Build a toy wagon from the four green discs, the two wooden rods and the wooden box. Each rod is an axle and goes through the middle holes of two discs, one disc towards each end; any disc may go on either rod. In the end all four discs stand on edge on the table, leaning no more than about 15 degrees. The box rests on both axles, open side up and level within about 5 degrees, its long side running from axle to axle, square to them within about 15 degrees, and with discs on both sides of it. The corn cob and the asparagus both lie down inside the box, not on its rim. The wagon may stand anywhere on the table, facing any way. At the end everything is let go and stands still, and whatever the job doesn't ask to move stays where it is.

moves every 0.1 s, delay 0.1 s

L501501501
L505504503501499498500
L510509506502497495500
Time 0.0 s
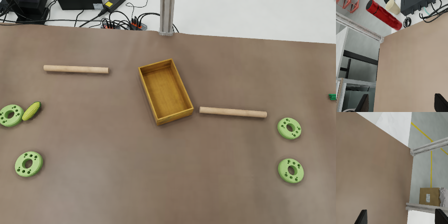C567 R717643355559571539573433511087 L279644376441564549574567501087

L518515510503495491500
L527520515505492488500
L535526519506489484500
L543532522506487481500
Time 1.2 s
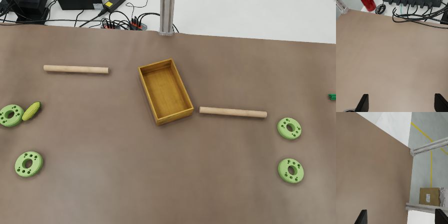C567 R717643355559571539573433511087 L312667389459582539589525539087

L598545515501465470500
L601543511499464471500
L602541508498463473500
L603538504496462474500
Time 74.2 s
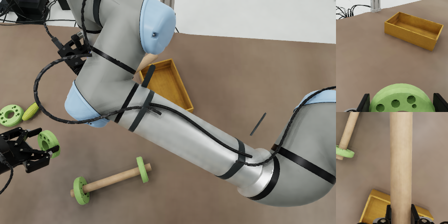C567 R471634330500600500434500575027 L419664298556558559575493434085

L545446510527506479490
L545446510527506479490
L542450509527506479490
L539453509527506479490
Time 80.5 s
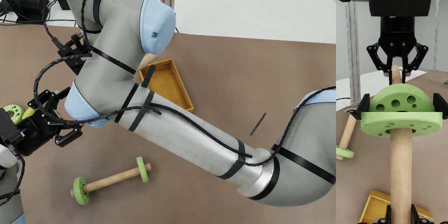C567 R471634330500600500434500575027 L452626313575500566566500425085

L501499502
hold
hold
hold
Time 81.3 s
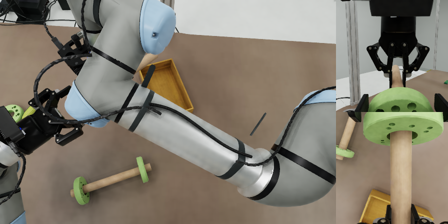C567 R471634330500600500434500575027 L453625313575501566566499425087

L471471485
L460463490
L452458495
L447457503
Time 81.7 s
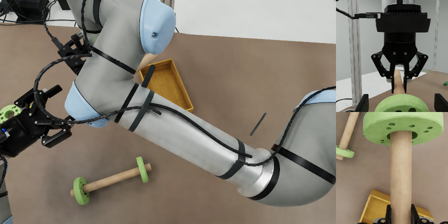C567 R471634330500600500434500575027 L447619311575500566566499425087

L444456508
L452464509
L460471508
L474481505
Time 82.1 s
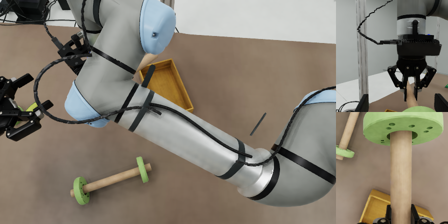C567 R471634330500600500434500575027 L434609312575500566566499425087

L484489503
L491494502
L496498501
L498499500
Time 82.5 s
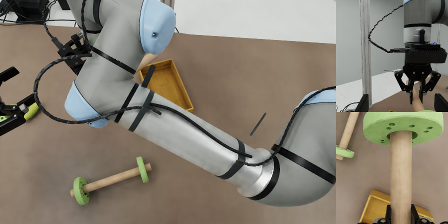C567 R471634330500600500434500575027 L429605313575500566566499425087

hold
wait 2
L501504502501500502500
L501515506501500508500
L501531513502500516500
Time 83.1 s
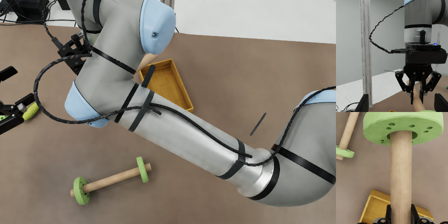C567 R471634330500600500434500575027 L429605313575501566566500425087

L500551522502500526500
L495572531502501536500
L487592539502501545500
L476609545500503552500
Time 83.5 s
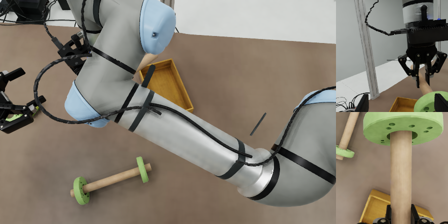C567 R471634330500600500434500575027 L429615318574513566565514425087

L461622549497504558500
L465597538496504546500
L451602537493505547500
L436605534488506548500
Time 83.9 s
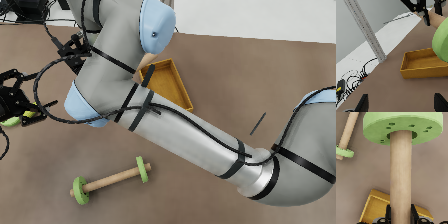C567 R471634330500600500434500575027 L422641328563543565551539424087

L446584526490505538500
L431589525485506541500
L418590520481507542500
L403592515475508543500
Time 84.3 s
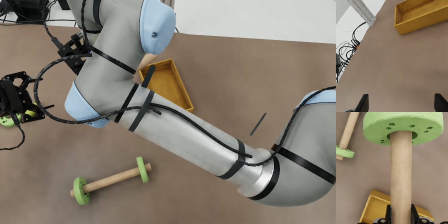C567 R471634330500600500434500575027 L409663335545568557532548418087

L420572509479507534500
L414566502475506531500
L413558496473506527500
L410553490470505525500
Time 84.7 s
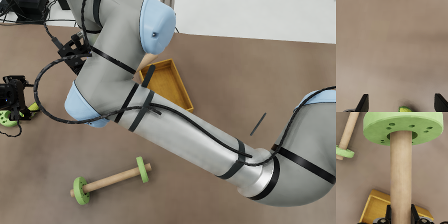C567 R471634330500600500434500575027 L388683338523588541512539409087

L411546485469504521500
L419537482470502517500
L431527481473501512500
L445518483478500508500
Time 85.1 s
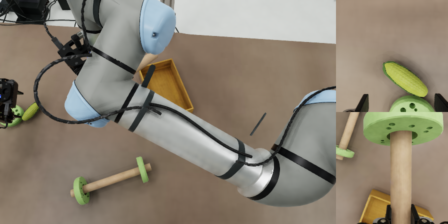C567 R471634330500600500434500575027 L367694336506598517503517401087

L461512487484500505500
L475507492489500503500
L486504495494500502500
L493502498497500501500
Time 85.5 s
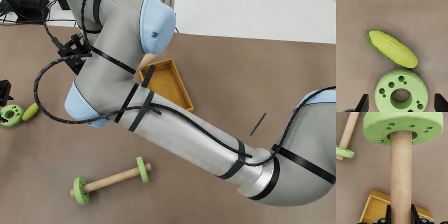C567 R471634330500600500434500575027 L356698332501600502503502400087

L497501499
hold
hold
hold
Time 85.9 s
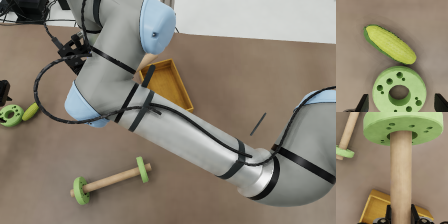C567 R471634330500600500434500575027 L355698332500600500503500400087

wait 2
R500500500500505500490 L505502501
R500500500500510500490 L510504501
R500500500500523500490 L514507501
R500500500500534500490 L517509500
R500500500500532500490 L515509499
R501500500500544500490 L514510499
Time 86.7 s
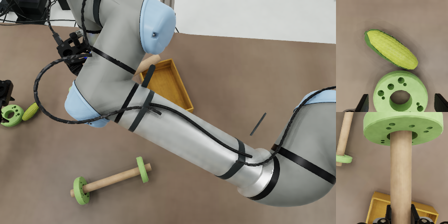C567 R471634330500600500446500584027 L357699332500600500503500400087

R501500500500551500490 L513511499
R501500501500554500490 L511511499
R501499501500558500490 L508512499
R500499501500558500490 L505512499
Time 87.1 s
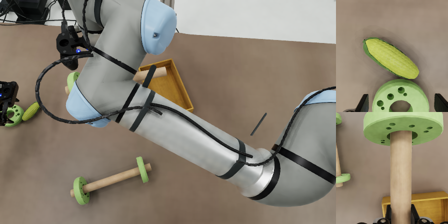C567 R471634329500600500482500598027 L360701332500600500503500400087

R500499501500556500490 L502512499
R500499500500549500490 L501511499
R500499500500545500490 L499510499
R501499500500541501490 L498509499
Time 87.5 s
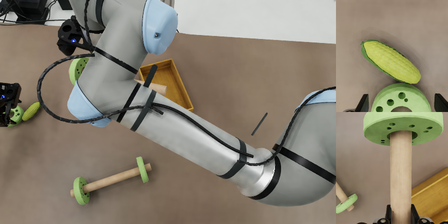C567 R471634330501600500528500596027 L361704332500600500503500400087

R501499500500538501490 L498508499
R501499501500535501490 L498508499
R500499501500532500490 L498507499
R500499501500529500490 L498507499
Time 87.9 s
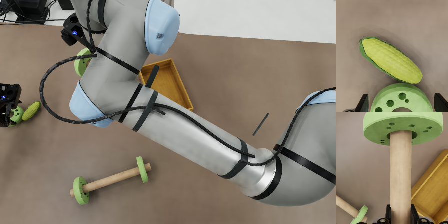C567 R471634329500600500557500582027 L360706332500600500503500400087

R500499501500523500490 L499506498
R500499501500524500490 L499505498
R500499500501524500490 L499505498
R501499500501526500490 L499505499
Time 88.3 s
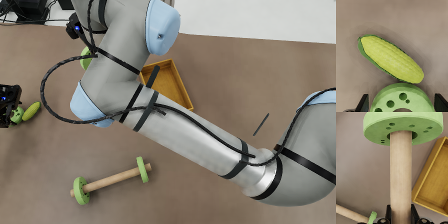C567 R471634330500600499574500568027 L359707332500600500503500400087

R501499500501527500490 L499505499
R500499500500528500490 L499505499
R500500500500528500490 L499505499
R500500499500527500490 L499505499
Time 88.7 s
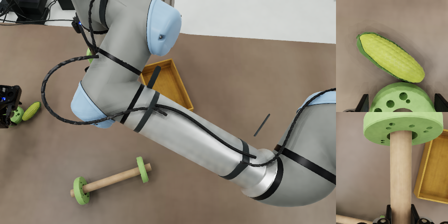C567 R471634330500600500587500550027 L359708332500600500503500400087

R500500499500536500490 L499505498
R500500499500545500490 L499504498
R500500499500554500490 L500504498
R499500499500545500490 L500504498
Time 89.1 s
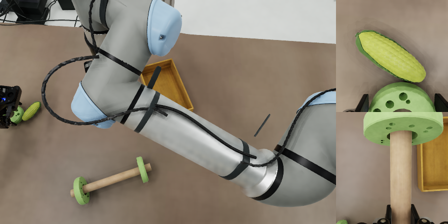C567 R471633330500600500597500523027 L358709332500600500503500400087

R500500499500556500490 L500504498
R500501499500566500490 L500503499
R500501499500569500490 L500503499
R500501499500569500490 L500502499
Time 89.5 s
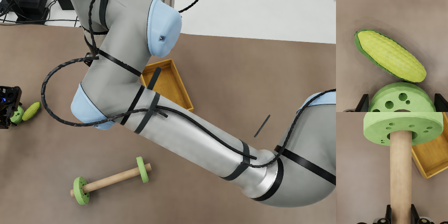C567 R471633330500600500597500477027 L358709332500600500503500400087

R500500499500557500490 L501502499
R500500499500544500490
R500500498500529500490
R499500498500517500490
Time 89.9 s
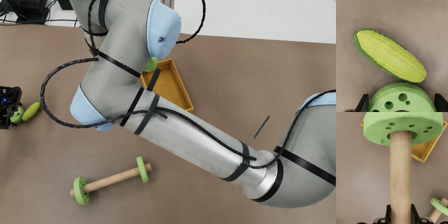C567 R471634330500600500574500433027 L358710332500600500503500400087

R499500498500509500490
R499500499500504500490
hold
hold
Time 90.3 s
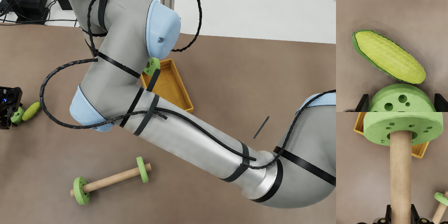C567 R471634330500600500566500425027 L358710332500600500503500400087

L499499500500500500474
L499499500500500500474
L499499500500500500474
L500498500
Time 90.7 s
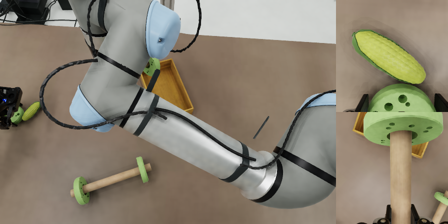C567 R471634330500600500566500425027 L358710332500600500503500400086

L500498500500500500476
L500497500500500500477
L500482500500500500477
L500467501
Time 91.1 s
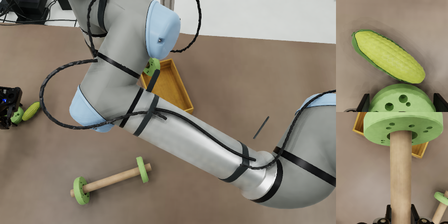C567 R471634330500600500566500425027 L358709332500600500502500400085

L499453501
L499443501
L499453501
L499466500
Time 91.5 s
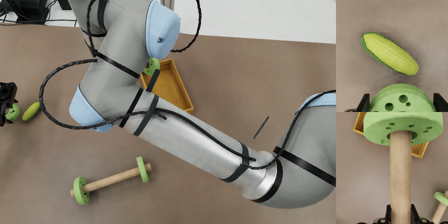C567 R471634330500600500566500425027 L358700332500600500502500400085

L500480500
L500490500
L500495500
L500497501
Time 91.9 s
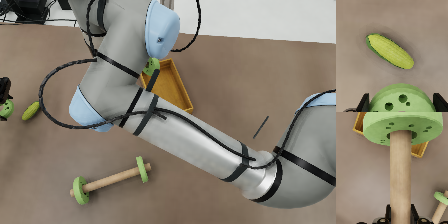C567 R471634330500600500566500425027 L358694332500600500502500400085

hold
hold
hold
hold
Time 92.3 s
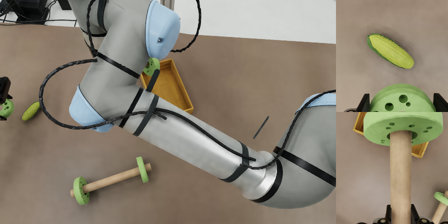C567 R471634330500600500566500425027 L358693332500600500503500400085

hold
L500491500
L500481500
L500471500
L500465499
L499471499
L499480499
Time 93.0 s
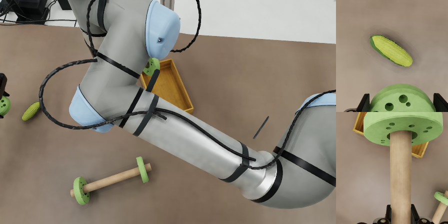C567 R471634330500600500566500425027 L358687332500600500502500400085

L499488499
L499494499
L500497499
hold
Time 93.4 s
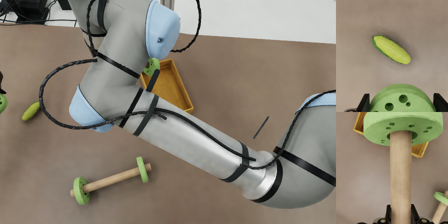C567 R471634330500600500566500425027 L358684332500600500502500400085

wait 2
L501501500
L505503502502500500490
L511505505504501500490
L520509508508503499490
